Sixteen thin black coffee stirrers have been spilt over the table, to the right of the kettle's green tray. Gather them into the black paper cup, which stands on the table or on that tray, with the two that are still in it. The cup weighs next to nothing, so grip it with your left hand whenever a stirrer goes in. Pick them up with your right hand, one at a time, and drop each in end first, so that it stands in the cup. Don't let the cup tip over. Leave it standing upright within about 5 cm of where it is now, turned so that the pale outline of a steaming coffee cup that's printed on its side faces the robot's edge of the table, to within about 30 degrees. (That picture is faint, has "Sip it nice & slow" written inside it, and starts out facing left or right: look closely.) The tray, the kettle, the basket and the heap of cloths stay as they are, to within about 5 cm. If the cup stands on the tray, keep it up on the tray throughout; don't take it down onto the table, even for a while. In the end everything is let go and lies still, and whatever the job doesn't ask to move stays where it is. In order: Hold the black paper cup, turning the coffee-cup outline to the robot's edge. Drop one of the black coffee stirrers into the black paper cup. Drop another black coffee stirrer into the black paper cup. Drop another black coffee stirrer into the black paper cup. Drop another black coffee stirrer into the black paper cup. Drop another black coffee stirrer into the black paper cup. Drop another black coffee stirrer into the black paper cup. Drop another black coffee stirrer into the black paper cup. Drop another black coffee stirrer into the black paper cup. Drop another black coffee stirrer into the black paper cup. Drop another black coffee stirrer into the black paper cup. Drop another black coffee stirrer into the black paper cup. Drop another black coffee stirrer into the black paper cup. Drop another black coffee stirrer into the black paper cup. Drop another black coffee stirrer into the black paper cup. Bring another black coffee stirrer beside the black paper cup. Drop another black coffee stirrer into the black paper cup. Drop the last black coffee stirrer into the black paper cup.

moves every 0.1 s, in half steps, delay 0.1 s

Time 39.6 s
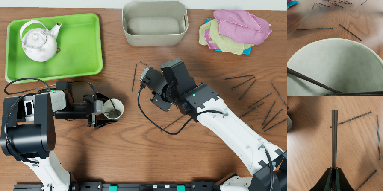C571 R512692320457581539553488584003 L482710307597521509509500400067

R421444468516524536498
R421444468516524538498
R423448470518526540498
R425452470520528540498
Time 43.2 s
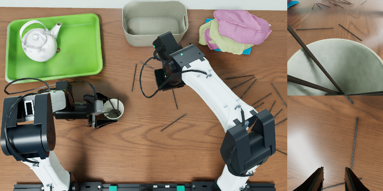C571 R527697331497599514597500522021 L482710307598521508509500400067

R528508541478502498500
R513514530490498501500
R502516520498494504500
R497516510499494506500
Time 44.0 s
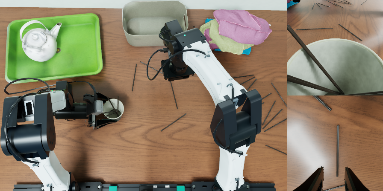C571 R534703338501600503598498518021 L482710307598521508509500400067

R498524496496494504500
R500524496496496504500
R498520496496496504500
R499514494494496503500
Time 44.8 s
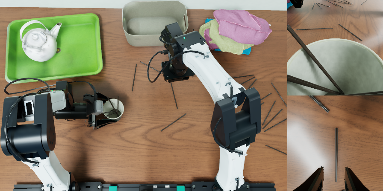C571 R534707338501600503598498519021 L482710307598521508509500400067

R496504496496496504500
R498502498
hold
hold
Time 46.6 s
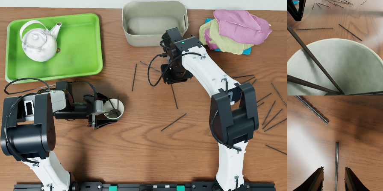C571 R534717340498600504598501520021 L482710307598521508509500400067

R505542486
R505536486
R506532485
R505530486
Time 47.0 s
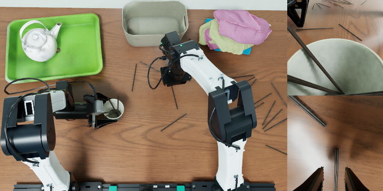C571 R534721340498600503598501520021 L482710307598521508509500400067

R505530486
R508532485494500495500
R508532483492500495500
R508526483492500495500
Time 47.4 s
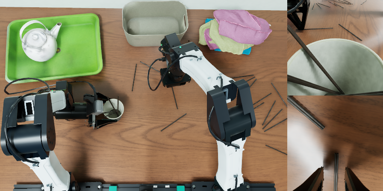C571 R534724339499600502598501520021 L482710307598521508509500400067

R506520485494500497500
R505516486
R505516486
R505516486
R505516486496500498478
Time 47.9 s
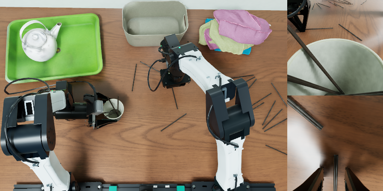C571 R535725339499600501598501520021 L482710307598521508509500400067

R505516486496500498478
R507516487496500498494
R507516487
R507516487
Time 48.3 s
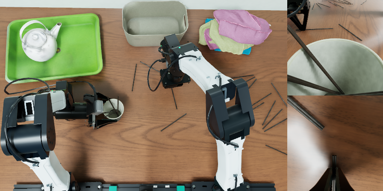C571 R534725339499600501598501520003 L482710307598521508509500400067

R507516487
R507516487
R505516486
R505516486
R505516486
R505516486
R507516487
R505516486
R505516486
R505516486
R505516486
R505516486
R505516486
R505516486
R505488488498500498498
R505460492500500498498
R503422494514494505498
R500382504531490513498
R472350501546486519498
R446336496554482522498
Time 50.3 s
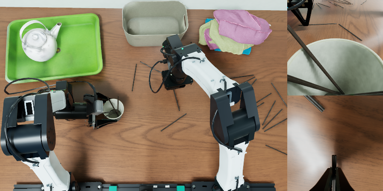C571 R535718337497600505598502522003 L482710307598521508509500400067

R424354476552482523498
R404372458548478523498
R399388449544480521498
R399394449544486521498
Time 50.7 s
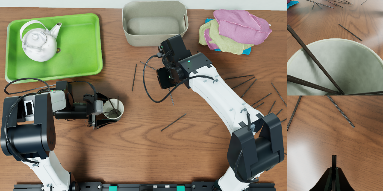C571 R524697334483593532594506534003 L482710307598521508509500400067

R410408454540490520498
R424422458534494518498
R435432463531496515498
R435436463533496515498
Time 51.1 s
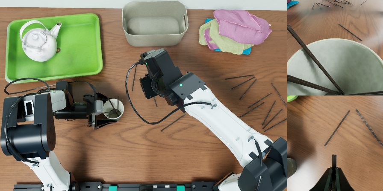C571 R508686328470583548589507545003 L482710307598521508509500400067

R434436461534496518498
R440438462533496515498
R442442462534496518498
R439444464536496518498
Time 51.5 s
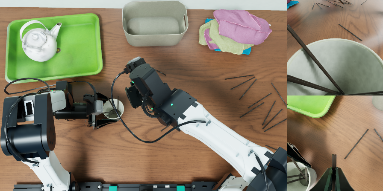C571 R495680322460571558585506552003 L482710307598521508509500400067

R436450459540494520498
R436452459542494520498
R446462460544492519498
R454470463546492519498
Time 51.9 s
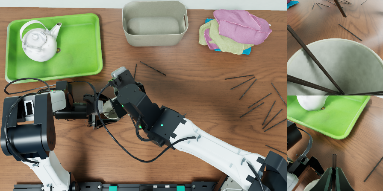C571 R482675317447551568581506558003 L482710307598521508509500400067

R469488471535494510498
R478510476520498500498
R492544483511500495498
R501566486506500497498
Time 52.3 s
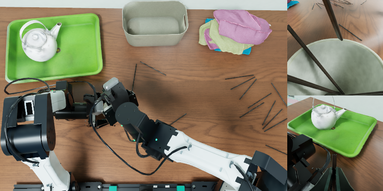C571 R476674313441533573578502562003 L482710307598521508509500400067

R514584485
R516586484
R511556487
R509536487
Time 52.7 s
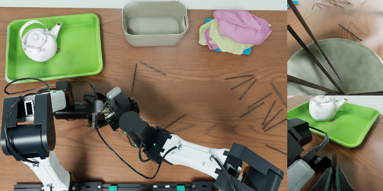C571 R477688312441533574578500563003 L482710307598521508509500400067

R507520489
R505510490502502500522
R503508492500502498522
R501498494502502500515
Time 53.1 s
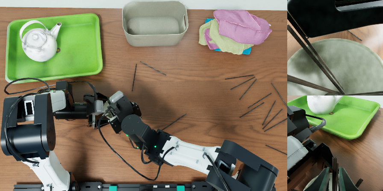C571 R479692311441534574578500562016 L482710307598521508509500400067

R501496492
R499496492
R499494492
R517492492497490490500
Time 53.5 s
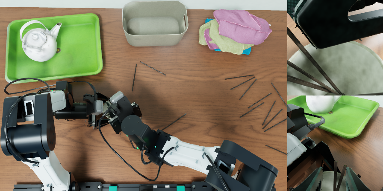C571 R479693311442534574578499562023 L482710307598521508509500400067

R539494494492480477500
R560482500489472471500
R567462511493468475500
R567460515494464479500
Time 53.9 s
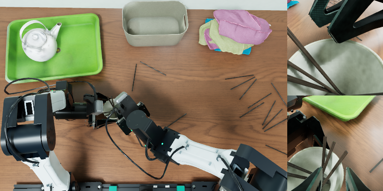C571 R488697310445550567574491567023 L482710307598521508509500400067

R561462514494462481500
R559460516496462483500
R552450522499462488500
R549442527503464490500
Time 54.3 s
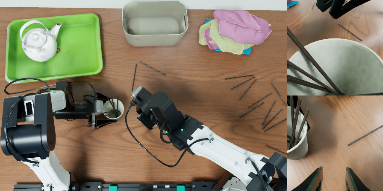C571 R504699313449567554563487576023 L482710307598521508509500400067

R551442531505464492500
R555444534505466492500
R557446534505466492500
R555448536507466491500
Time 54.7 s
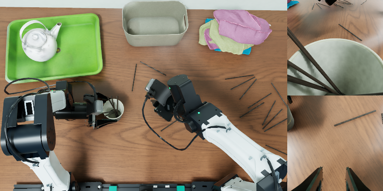C571 R517698317451576543553486584023 L482710307598521508509500400066

R556454538505466490500
R558464538503468488500
R562472541503468488500
R564472543505468488500
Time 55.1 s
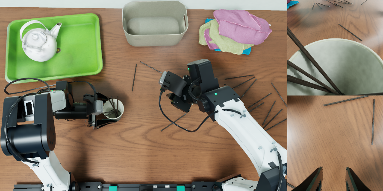C571 R530696321455583533542486590023 L482710307598521508509500400066

R566472545505470488500
R568472545505470488500
R568474545505470488500
R570476545505472486500
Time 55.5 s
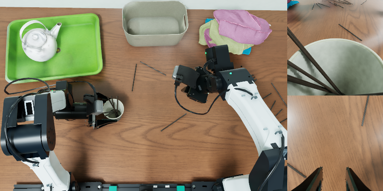C571 R543696326461589524530487595023 L482710307598521508509500400066

R572478546503472486500
R576480546504472484500
R581484549504474482500
R584486547502474478500
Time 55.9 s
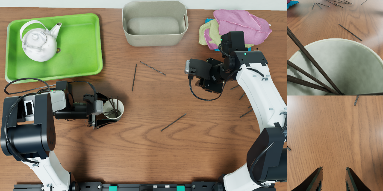C571 R555695331466593516518489598023 L482710307598521508509500400066

R586488547500474478500
R588488547500474476500
R590492546501472474500
R590492542499472474500
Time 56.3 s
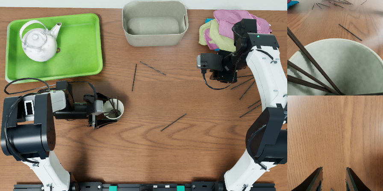C571 R568695337476597509505492600023 L482710307598521508509500400066

R592496540497470470500
R594498540495470467500
R595504538495474471500
R589510533498480478500
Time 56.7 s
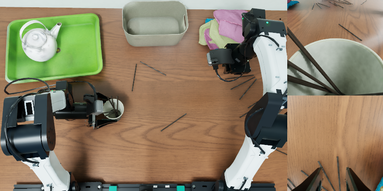C571 R581696343490599502491497600023 L482710307598521508509500400066

R578510524498484484500
R555516514499490490500
R535518508501494494500
R524520502
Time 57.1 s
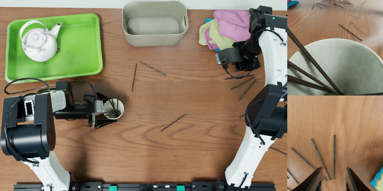C571 R591700347499600500483500599023 L482710307598521508509500400066

R519524496
R515524492
R513522493
R513522493
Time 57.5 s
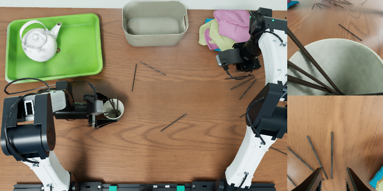C571 R592703347500600501482499598023 L482710307598521508509500400066

R513522493
R513522493
R511518493
R511512493
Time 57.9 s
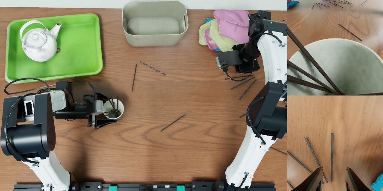C571 R593706347500600501482499598023 L482710307598521508509500400066

R509508495
R509508495
R509508495
R509508495
R507508495
R502506496
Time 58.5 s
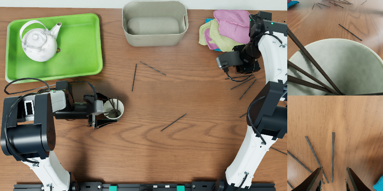C571 R594706347500600500482500598023 L482710307598521508509500400066

hold
hold
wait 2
R504530500
R510556501
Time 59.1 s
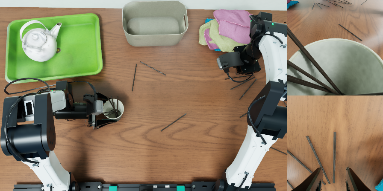C571 R594707347500600500482500598023 L482710307598521508509500400066

R510554497
R507550495
R504542500
R502534502
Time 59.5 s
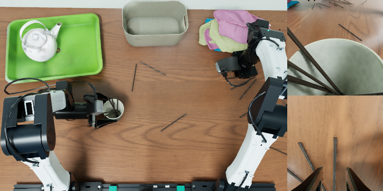C571 R596717347499600499483500598023 L482710307598521508509500400066

R500532498
R500526500
R500518500
R500516500
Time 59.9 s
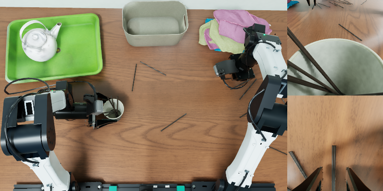C571 R596722347499600499482501598023 L482710307598521508509500400066

R498516500
R500516500500502502500
R498516498
R498516498498502502500
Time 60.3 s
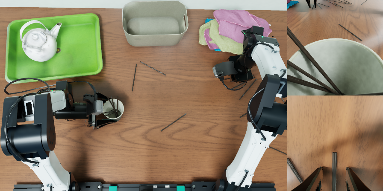C571 R596725346499600499482501598023 L482710307598521508509500400066

R498516498
R498516498
R498518496496500502500
R498518496
R498518498
R498518498
R498518498
R498518498496502502476
R498518498496502502476
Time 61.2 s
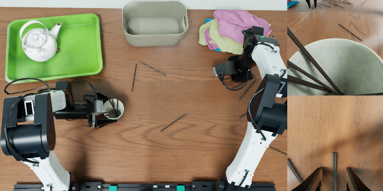C571 R596725346499600499482501598015 L482710307598521508509500400066

R498518498498500502493
R498518500
R498518500
R498518500
R498518500
R498518500
R498518500
R498518500
R498518500
R498518498
R498518498
R498518500
R498518500
R498518500
R498518500
R498518500
R498518500
R498490502500500500498
R499460506502500500498
R499422508507510511498
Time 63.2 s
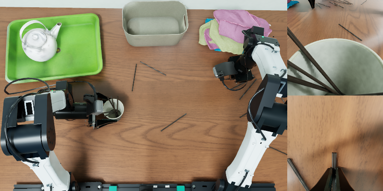C571 R596725346498600498483502598003 L482710307598521508509500400066

R500384516516518522498
R466366515525528529498
R427356506531534533498
R406362498529532531498
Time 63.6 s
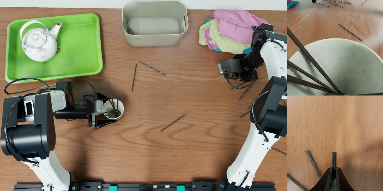C571 R595716344487599498491501600003 L482710307598521508509500400066

R397382489525526531498
R397408487519522528498
R401422484515522528498
R403422484515522526498
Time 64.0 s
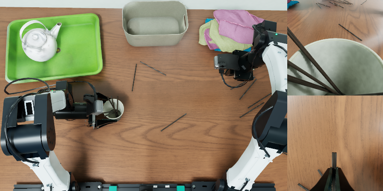C571 R582703341474596509504492600003 L482710307598521508509500400066

R403420482515522526498
R403418482516522524498
R402422480513522526498
R404424478513522526498
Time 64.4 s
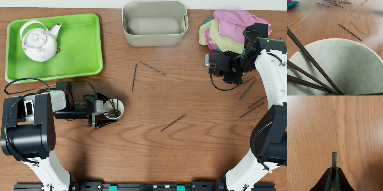C571 R569697338465592516514488598003 L482710307598521508509500400066

R402428474511522525498
R402430472511522525498
R404432472511522525498
R407436470509522525498
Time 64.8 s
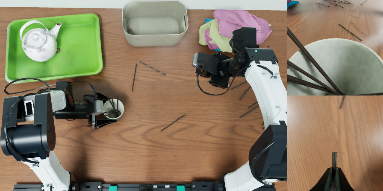C571 R555691335458587524523484596003 L482710307598521508509500400066

R407438468509522525498
R407440466507522527498
R407440466507522527498
R409442466507522527498
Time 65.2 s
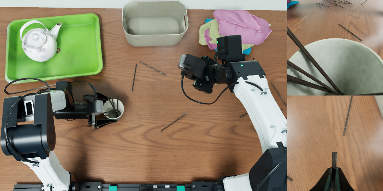C571 R541686332452581533532482593003 L482710307598521508509500400066

R411444465505522527498
R415448463505524525498
R417450465505526525498
R421452468505526525498
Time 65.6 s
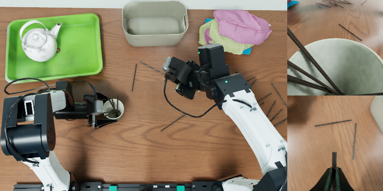C571 R525682327445574539540482590003 L482710307598521508509500400066

R423454468505528525498
R425456470505528525498
R427456470505530525498
R428456472507532527498
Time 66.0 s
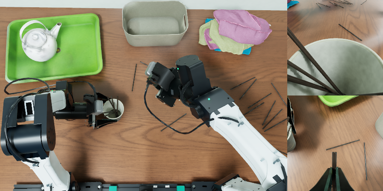C571 R511680323440566546548484586003 L482710307598521508509500400066

R430456473507532529498
R432456473507532529498
R434458475509534531498
R434460477509536533498
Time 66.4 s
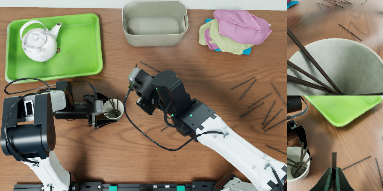C571 R496677318437556554557487581003 L482710307598521508509500400066

R436472479508538535498
R436484481506542537498
R440500482505540533498
R443508484503538528498
